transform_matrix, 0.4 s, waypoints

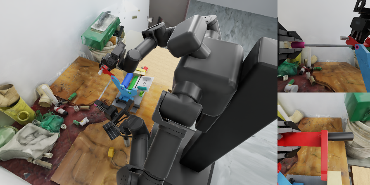R 527 -38 229, 56 5 -83, -83 -7 -56, 35. L 419 197 221, 98 -17 0, 0 0 -100, 18. Camera -1 540 1028, 25 -52 -82, -90 -44 0
right matrix: 0.082 -0.827 0.556 0.527 -0.997 -0.066 0.048 -0.038 -0.003 -0.558 -0.830 0.229; gripper: 0.035
left matrix: -0.173 0.001 0.985 0.419 -0.985 -0.002 -0.173 0.197 0.002 -1.000 0.002 0.221; gripper: 0.018

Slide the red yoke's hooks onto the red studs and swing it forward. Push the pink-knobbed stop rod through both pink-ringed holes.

right matrix: 0.080 -0.827 0.556 0.518 -0.997 -0.065 0.047 -0.040 -0.003 -0.558 -0.830 0.223; gripper: 0.000
left matrix: -0.173 0.001 0.985 0.419 -0.985 -0.002 -0.173 0.197 0.002 -1.000 0.001 0.221; gripper: 0.000
